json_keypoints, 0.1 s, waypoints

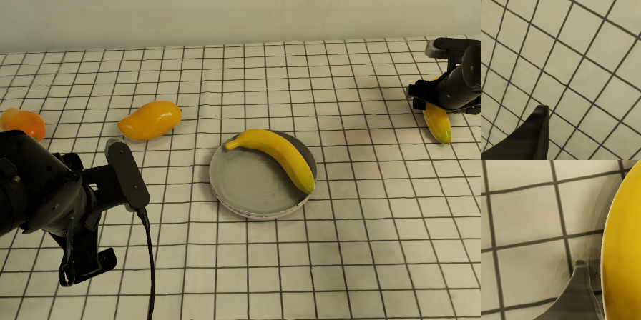R 591 -329 20, 51 -9 -86, -17 -98 0, 64. L 286 252 123, 36 18 -92, -83 -39 -40, 99. Camera 23 31 579, 62 3 -78, 0 -100 -4
{"right": {"points": [530.2, -318.7, 122.8, 598.6, -287.7, 20.2, 584.0, -370.4, 19.8]}, "left": {"points": [243.1, 231.0, 232.5, 236.8, 229.2, 98.6, 335.7, 275.5, 146.5]}}

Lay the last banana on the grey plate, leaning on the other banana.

{"right": {"points": [532.3, -314.7, 122.5, 601.1, -282.4, 20.6, 587.2, -365.0, 19.5]}, "left": {"points": [243.3, 231.3, 232.6, 235.9, 229.7, 98.7, 336.6, 274.7, 146.5]}}
